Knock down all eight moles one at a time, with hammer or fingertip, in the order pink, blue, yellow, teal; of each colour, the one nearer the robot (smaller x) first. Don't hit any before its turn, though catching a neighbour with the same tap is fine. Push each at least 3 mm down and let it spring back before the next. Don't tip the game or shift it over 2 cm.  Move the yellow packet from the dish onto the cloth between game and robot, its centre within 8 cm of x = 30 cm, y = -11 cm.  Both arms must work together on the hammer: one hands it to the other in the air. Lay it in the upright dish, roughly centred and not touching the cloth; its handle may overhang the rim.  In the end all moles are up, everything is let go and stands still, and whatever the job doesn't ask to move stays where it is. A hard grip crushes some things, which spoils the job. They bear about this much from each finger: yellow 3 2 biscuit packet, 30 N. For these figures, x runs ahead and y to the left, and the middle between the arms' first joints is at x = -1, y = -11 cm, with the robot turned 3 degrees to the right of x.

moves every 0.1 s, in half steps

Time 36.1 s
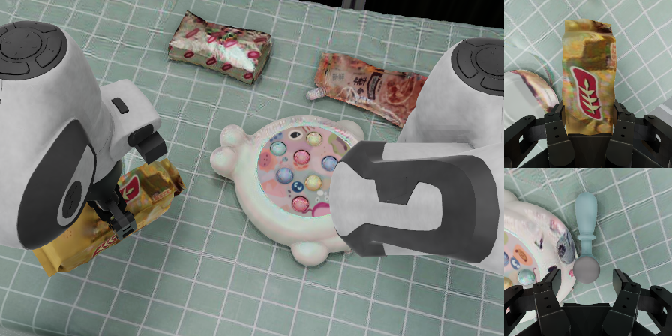C564 R554690327498600501578502438061e556545246 L462684326501600499557499418050e439539249

R505538511 L568498464502538500500
R505532511 L557498471502532500500
R505528511499500496460 L564498465502536502500
R505522511499500496460 L570498464502538502500
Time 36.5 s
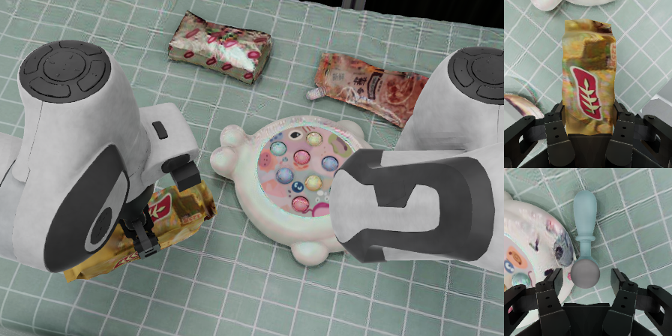C564 R554693327498600501578502438052e556546248 L471684321501600499542499409050e440539247

R505518511499498496460 L559498470502532500500
R503516512500498498460 L564498467502534500500
R503514512500498498463 L570498464502538500500
R503514512498498498469 L557500471502532500500
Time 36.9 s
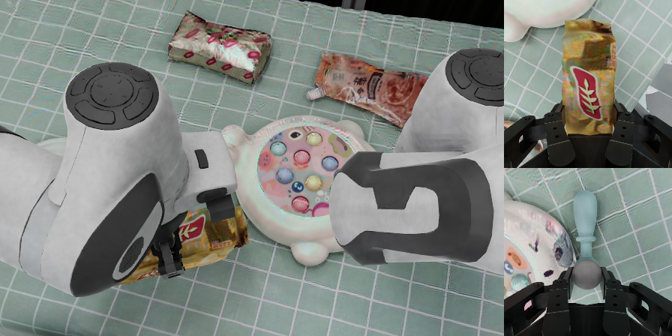C564 R554693327499600501578502438031e556546249 L481684315500600499525499403050e440539245

R502514510498498498470 L567500468502536500500
R504514509498498498470 L574500467502540500500
R504514509 L564500475502532500500
R504514509 L574510473500534498500
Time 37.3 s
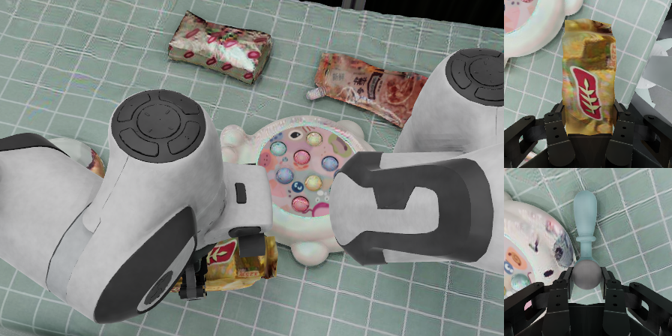C564 R554693327499600501578502438031e556546249 L489684309500600500507500400050e441539245

R504514509 L580520473500538498500
R504514509 L569522480500532498500
R504504509 L568548482500532498500
R506494507 L562570486500534498500
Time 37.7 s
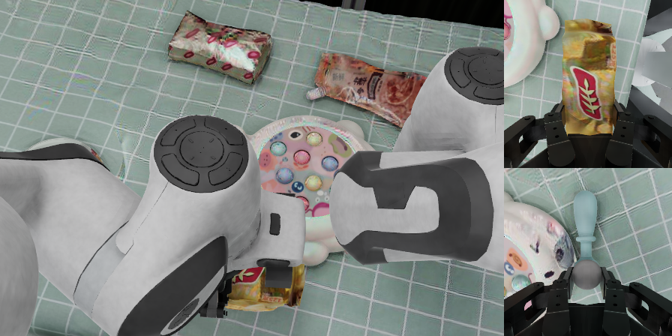C564 R554693328499600501579501438031e556546249 L496686305499600501490501401050e443539247

R505494503 L550564493498528498500
R508464498 L542570495495520497500
R509440494 L535566502497512497500
R508432492 L530556507499506496500
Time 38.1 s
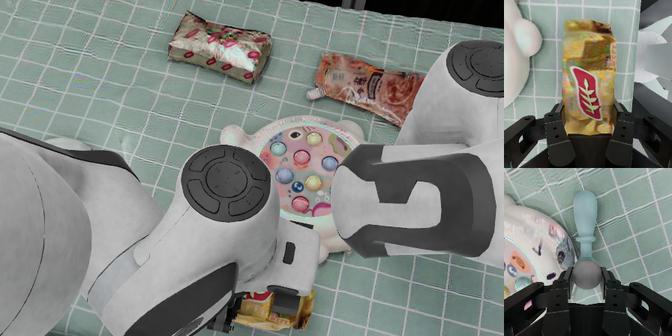C564 R555691329500600501579501438031e556546248 L499694303498600500477500403050e448540258

R508422490 L527546508
R507424486 L525536509
R505432485 L523528509
R503440485 L521522510
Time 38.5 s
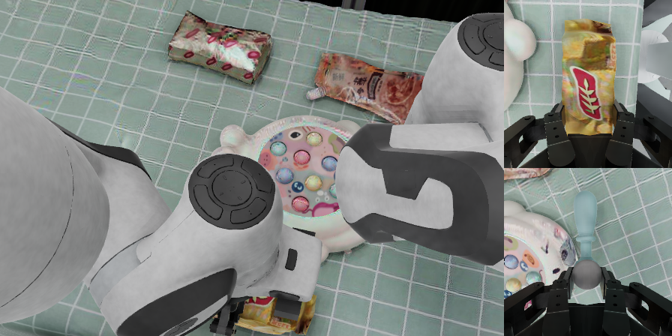C564 R556683329501600501578500438031e555543242 L500698303498600500476499403050e450542264

R502450483 L521520510
R502456483 L520518508
R500466484 L520516508
R500468484 L520518506
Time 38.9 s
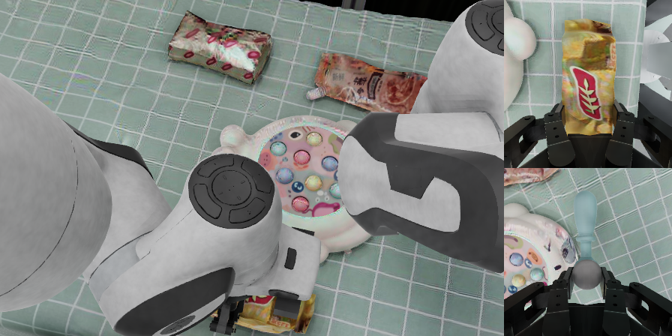C564 R556679329501600502578500437031e555542238 L500699303498600500476499403050e451542266

R500468484 L522520505
R500466484 L521522503
R501466485 L523522503
R499470486 L523520503
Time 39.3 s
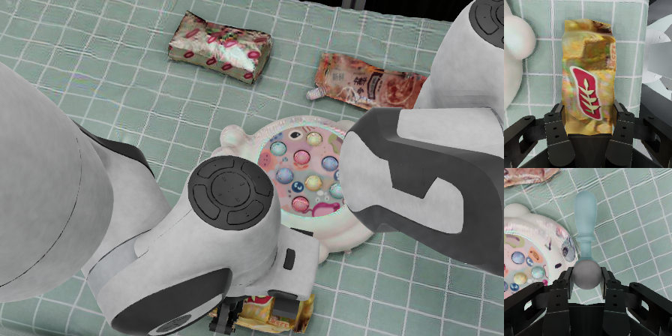C564 R556677329501600501578500437031e554542237 L500700303498600500476500403050e451543268

R499474486 L523516503
R499478486 L523514503
R499480486 L521512503
R499482486 L521512503
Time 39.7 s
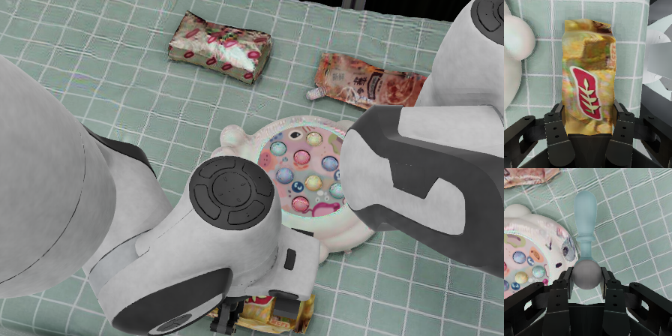C564 R556676329501600501578500437031e554541236 L500700303498600500476499403050e452543268

R499482486 L521512503
R500484490 L521512503
R500486490 L521512503
R498488490 L521512501
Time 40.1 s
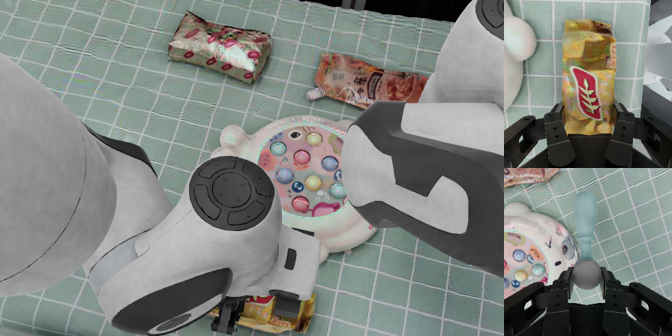C564 R556675328500600501578500438031e554541235 L501700304499600500477500403050e452543269

R498490490 L519512502
R498490490 L513510501
R498490490 L508506500
R498490490 L506504501
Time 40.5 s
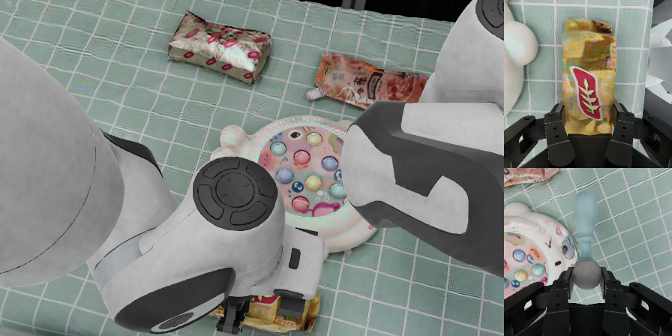C564 R556675328500600501578500438031e554541235 L502701304500600500477500403050e453544271

R498490490 L506504501
R498490492 L506504501
R499492494 L506504501
R499496496 L506504499
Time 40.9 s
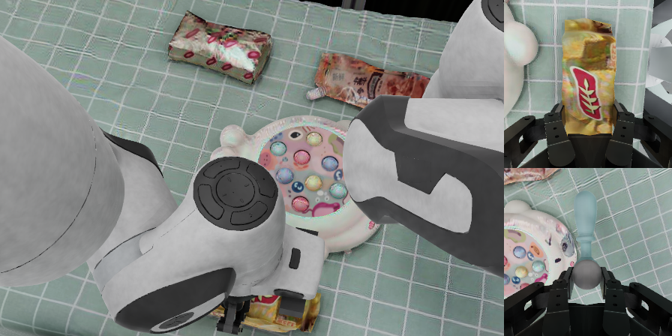C564 R556674327499600500579500438031e554541234 L502701304500600500477500403050e453544271

L506504499
L504502499
R499504496 L504502499
L504502499
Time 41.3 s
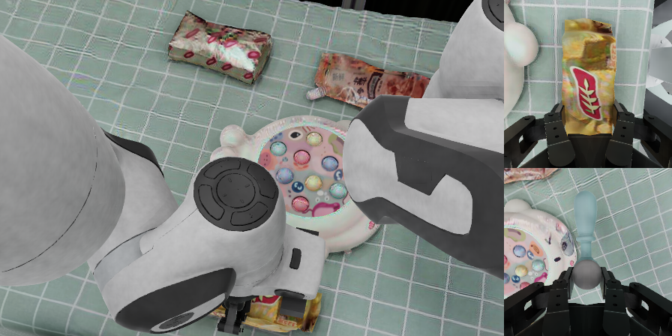C564 R556674327499600500579500438031e554541233 L502701304500600500477500403050e453544271

L504502499
L504502499
L504502499
hold
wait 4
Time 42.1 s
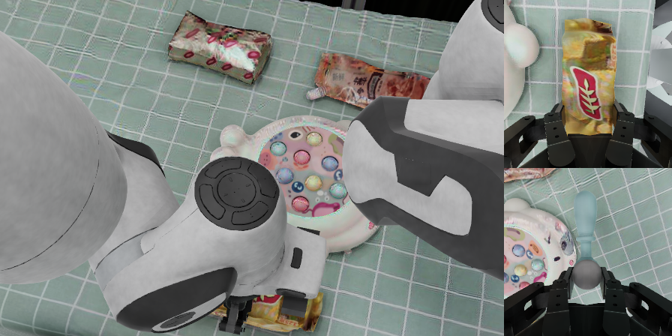C564 R556674327499600500579500438031e554541233 L503701304500600500478500403050e453544271

L500500498498502500523
L500500498498502500523
L500498498500502500520
L498498500500500500512
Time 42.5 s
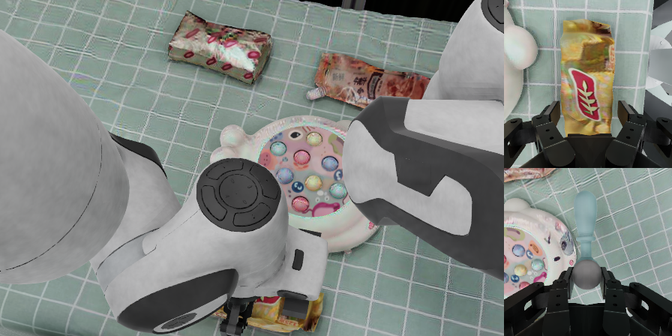C564 R556674327499600500579500438031e554541233 L503702303500600499477500403071e453544271

L497492503
L497486503
L497470503
L495452503
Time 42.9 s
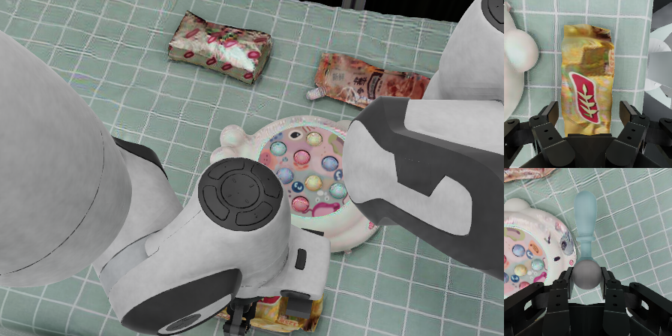C564 R556674327499600500579500438031e554541233 L504701303502600499478499402073e453544270

L487428507
L481408508503506503500
R498498502503498503490 L474394514506514501500
R494496501506496507490 L471386519512522497500
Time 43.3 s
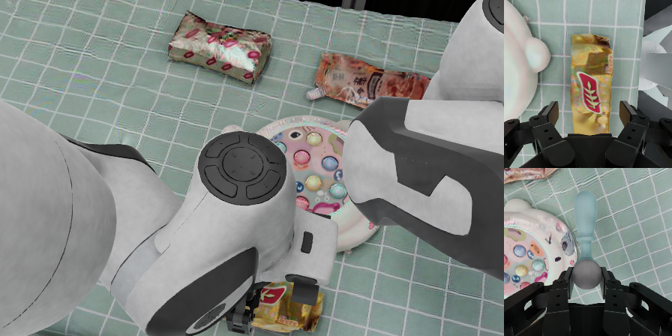C564 R556674327499600500579501438031e554541233 L505691305502600499476499403073e449541259

R487492499510486516490 L465388526517532492500
R483486496514478526490 L457394528518540488500
R474478494516472533490 L449406536519544485500
R470472493518470535490 L444414542519546485500
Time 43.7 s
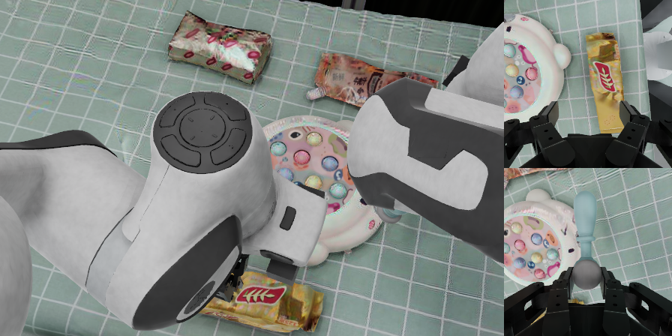C564 R552672327484599506583517446031e554540230 L503677312509599507460510409073e440539244

R461466492521468536490 L444422543519548483500
R452462488521466536490 L449426545519548483500
R440460487521464538490 L453428544518550481500
R431458485520464541490 L456430543518550480500
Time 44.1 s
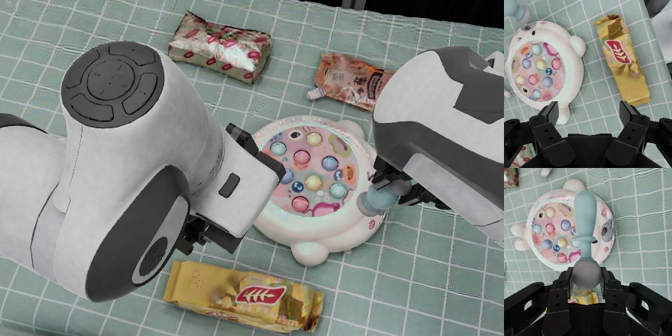C564 R546668327465593514584538462031e553539226 L497667322519597513441522422073e431539238

R427460486518464541490 L458430542520550479500
R426462488518464543490 L462432541520550479500
R424466491518464543490 L473434543520552479500
R423470493520464543490 L484434547517552478500
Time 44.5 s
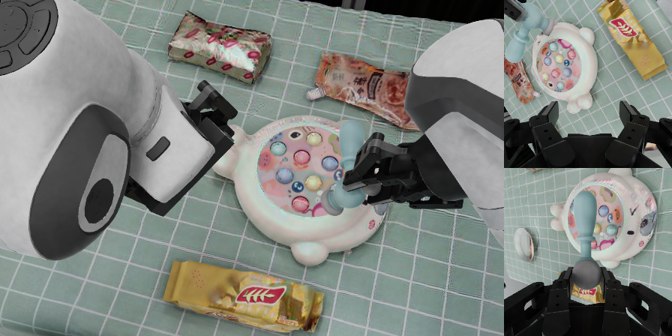C564 R536663325445582516579557480031e554539224 L491658332531594518428535440073e423540236

R442476499513472532490 L496450530512538483500
R445482502513474530490 L516458527511536483500
R446486506513474530490 L532468523509536484500
R447490510511474530490 L538472522509536484500
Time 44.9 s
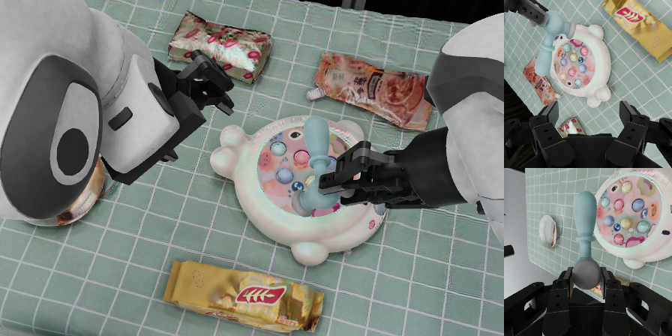C564 R528661323433572515572569494031e554539224 L492652338540590518422544456073e418540239

R452496513511474530490 L540482522509534486500e500496537
R456500516511476528490 L537490518508532488500e507496537
R463502517510478526490 L534496513508530488500
R469502517507480523490 L529498510506526490500
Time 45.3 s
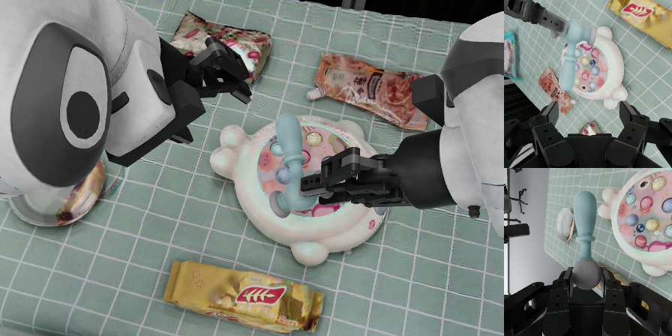C564 R523661323424563512564577504031e555540229 L497650341547587516419550469073e418540244

R471500517507482523490 L524498507506520490500
R473500518507482521490 L520496506504518491500
R473500516507482523490 L519496504504516491500
R479500517504486518490 L515496501505512493500
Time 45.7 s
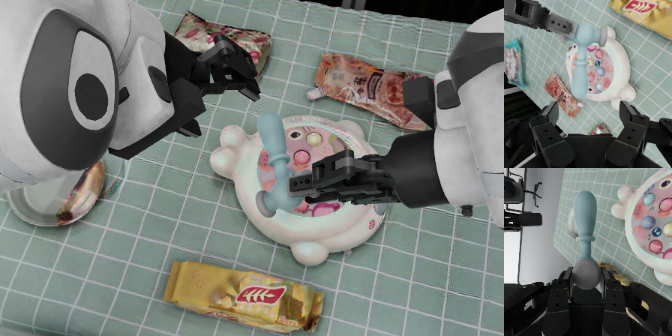C564 R519661323418557509557581512031e556541233 L499650343550585515418552475073e418540247

R483500516503490514490 L510496498503508493500
R487500515501492512490 L507496496501506496500
R489498513500492510490 L505496497501506496500
R491498512500494508490 L505496497501504496500
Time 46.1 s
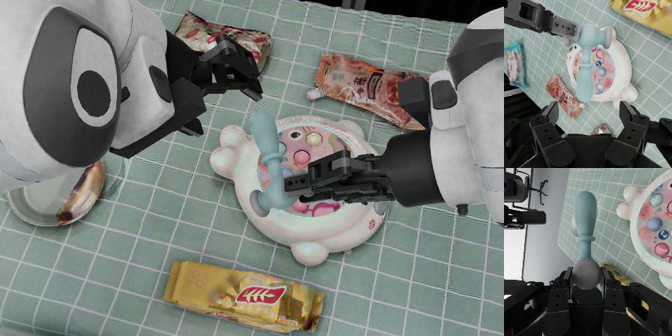C564 R518661324417555508555582514031e556541235 L499650343550585515418552477073e418540248

R492498512500494508490 L505496497501504496500
R494498512500496508490 L505496497501504496500
R494498512499496506490 L505496497501504496500
R494498512499496506490 L505496497501504496500
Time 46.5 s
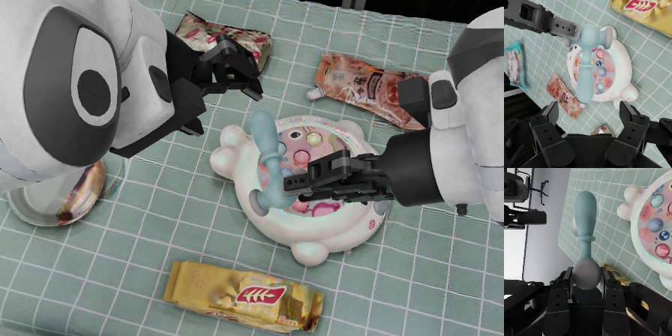C564 R518661324416554508555582514031e556541236 L500650343551585514418553477073e418540248

R494498512499494506490 L505496497501504496500
R494498512499494506490 L503496497
R494498512499494506490 L502496498
R494498512499494506490 L502496498
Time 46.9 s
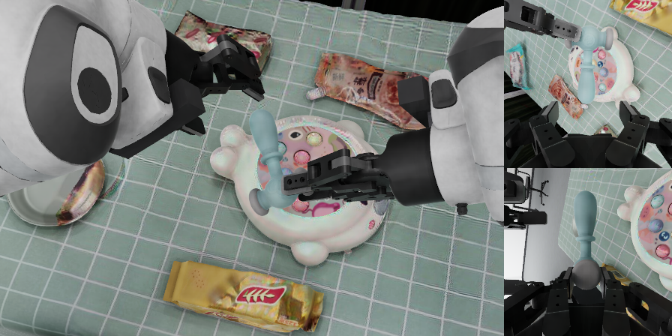C564 R518661324416554508555583514031e556541236 L500650343552584514418554478073e418540248

R494498510499494506490 L502498498
R496502509499496504490 L501498496
R497504507 L501498496
R498502502
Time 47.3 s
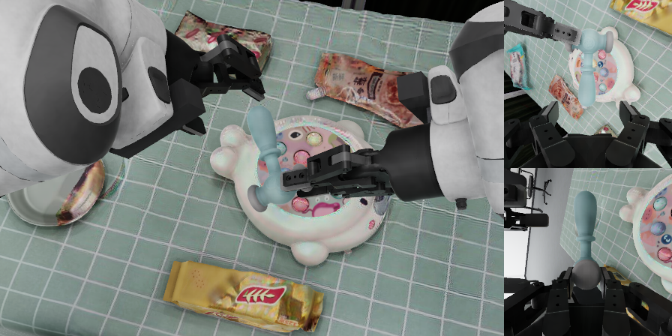C564 R518661325415553507553583515031e556542238 L500650343552584514418554478073e418540248

hold
hold
hold
hold
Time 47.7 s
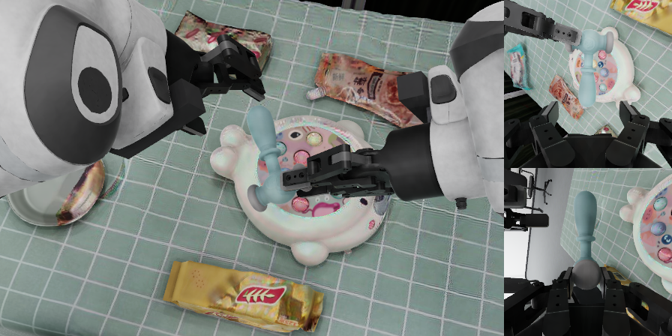C564 R518661325415552507553584515031e556542238 L500650343552584514418554478073e418540248

hold
hold
hold
hold
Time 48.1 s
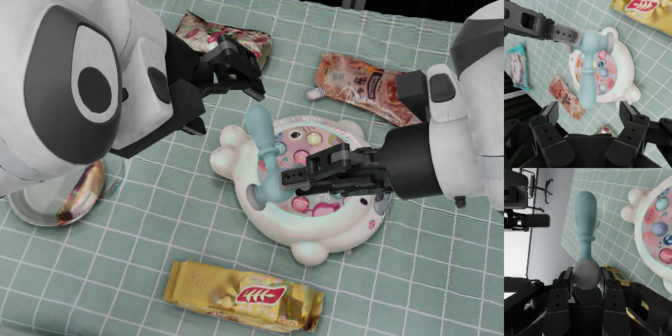C564 R517661325415552506552584515031e556542238 L500650343552584514419554478073e418540248

hold
hold
hold
hold
hold
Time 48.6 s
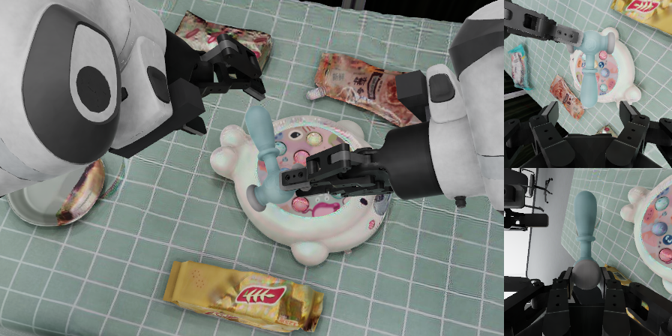C564 R517661325415552506552584515031e556542238 L500650343552584514419554479073e418540248

hold
hold
L508516500
L517532504
L525546509500502502491
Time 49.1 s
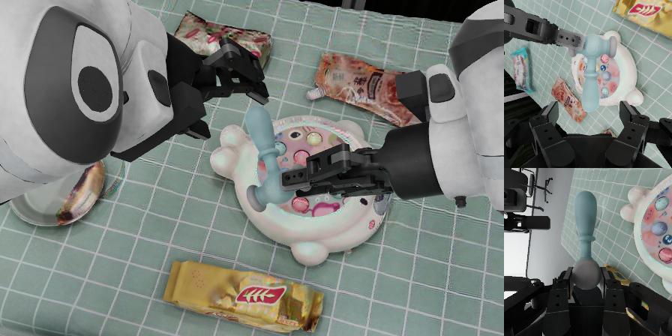C564 R517661325415552506553584515031e556542238 L502651341554583513420556479072e418540249

L526556517503502505491
L524556523504500507493
L523548530506498507500
L520540532506498507500
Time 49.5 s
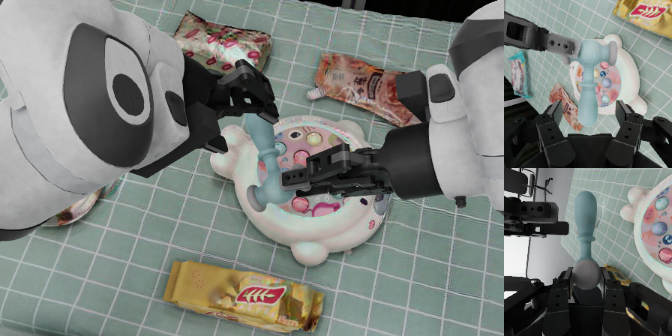C564 R517661325415552506553584515031e556542238 L505657340555583511420556479064e423539255

L516530533506498507500
L513526532506498507495
L511524530506498507495
L511524528506498507500
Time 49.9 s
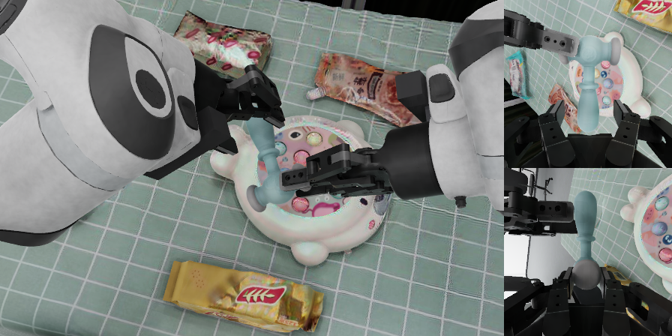C564 R517661325415552506553584515031e556542238 L507660341555583511420556480059e428539258

L511524528506500507500
L508520527506498507460
L506516525506498507460
L503512524506498507460
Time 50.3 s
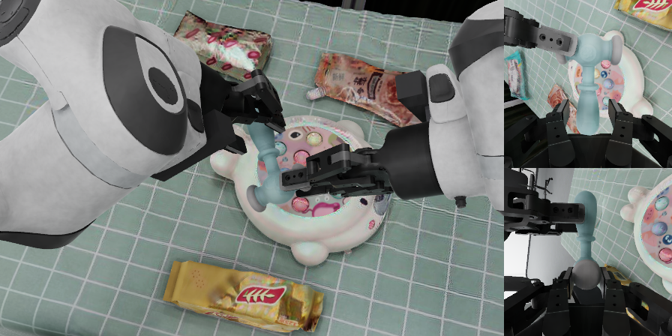C564 R517661325415552506553584515031e556542238 L508662342555583512420556480043e430539259

L503510524506498507460
L501508522506498507461
L501508522506498507470
L499508523504498507474
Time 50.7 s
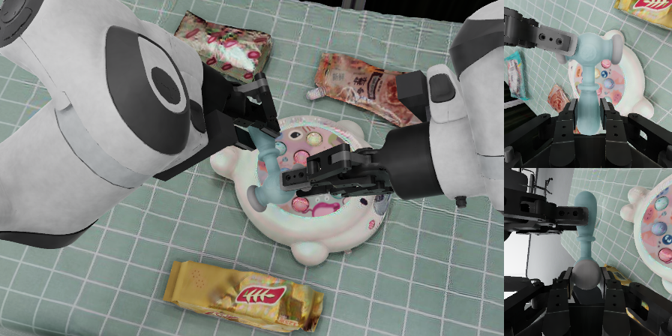C564 R518661325415552506553584515031e556542238 L509662342555583512419556481026e431539259

L499508523504498507474
L499508523504498507474
L499508523504498507490
L499508523504498507490
L499508521504498507490
R497502497 L498510519503496505490
R495502495 L496510517503496505490
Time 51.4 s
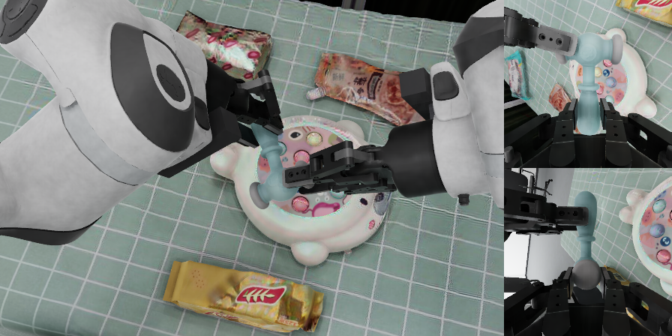C564 R518661326415552507553584515030e556542238 L509662343555583512419556482026e432539259

R492502494 L493510516503496505490
R492502494 L491510516503496505490
R492502494 L491510516503496505490
R492500494 L491510516503496505490
R492500494 L491510516503496505490
R492500494 L491508516503496505490
R492500494 L491508516503496505490
R492500494 L491508516503496505490
R492500494500498500538 L491508516503496505490
R495500495500498500538 L491508516503496505490
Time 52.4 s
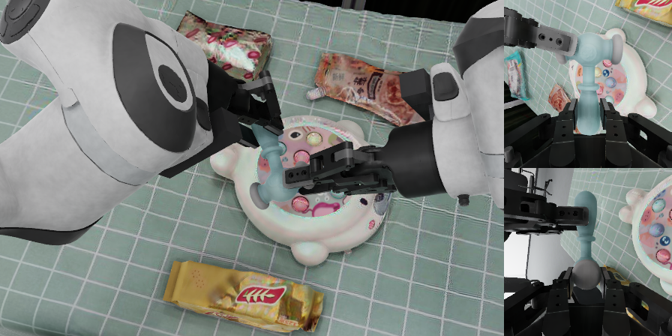C564 R518661325415552506552584515035e556542239 L509662343554583512419555482026e433539260

R495498495500498500538 L491508516503496505490
R502500500500500500528 L496506509
R509500502500502500519
R513500505500504500510 L502498498
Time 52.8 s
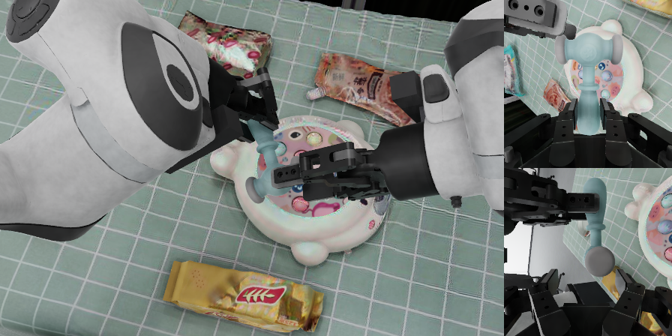C564 R516660324414551504551584515068e556542239 L508664345551585514417553481026e435539261

R526494504 L503494493
R538486506 L503494493
R564470504502504498508 L490496494
R587456503502506498508 L480498494
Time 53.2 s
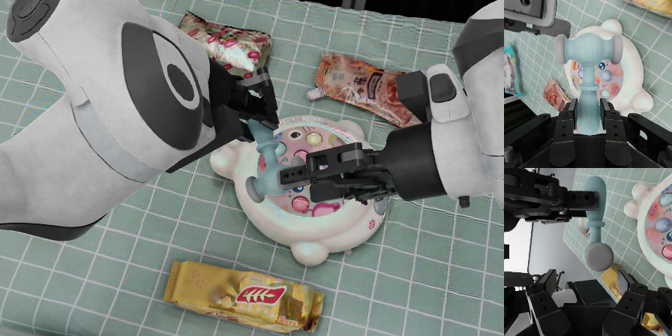C564 R519659323414552503551584516074e557542237 L508664346551585514417553481026e435539261

R594450505500506500505 L472500496
R598444506500506500509 L446504498
R598444508500506500509 L423510497498502500490
R592448510500506498506 L410512494
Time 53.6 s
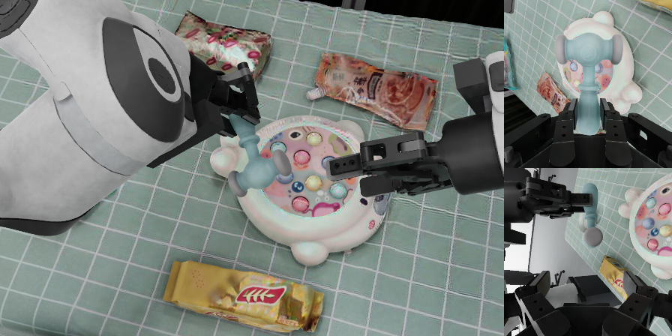C564 R531652322414551504551584516085e559541232 L501666349549586516417551479026e434540261

R576458509500506498500 L405510489493502506490
R560468511500506498500 L406506485492502508490
R549478509 L408504484488500511490
R537486510 L436498480491500504490
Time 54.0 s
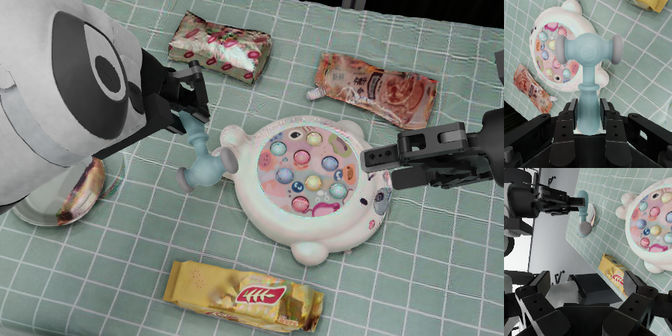C564 R537647322414552504552584516085e560540230 L485669351542590514413544478026e431539260

R531492511 L438498479489498507490
R525494513 L434502480488498511490
R523496511 L422506483487498515490
R523496511 L441502483490498509490
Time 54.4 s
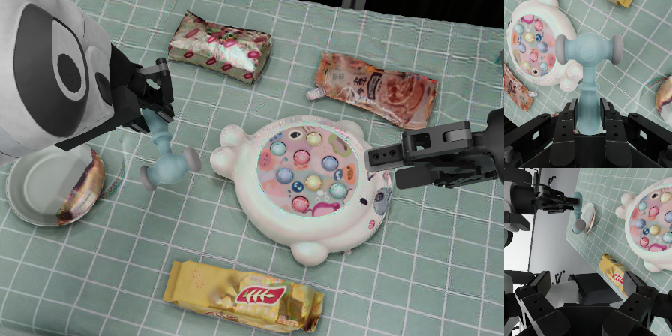C564 R538647322414552504551584516085e560540230 L474670352534593511410536476026e429539259

R524496513 L437504484490498510490
R524496513 L433506487491496512490
R524496513 L420508490488496517490
R524496513 L438506488491496512490
